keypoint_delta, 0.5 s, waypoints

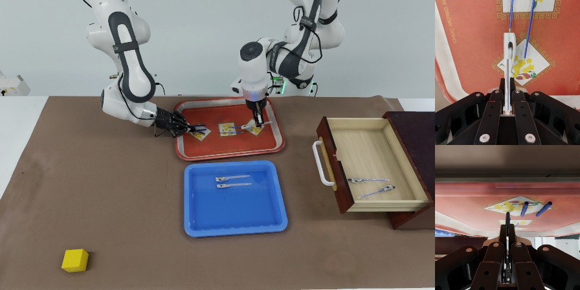R -85 831 682, 82 56 10, -12 0 99, 4. L 179 817 703, 21 98 2, -12 1 99, 9. Camera 875, 2 81 59, 100 -2 0

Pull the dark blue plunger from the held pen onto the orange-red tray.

R502502500500500505501500496 L497504500500500493499500509
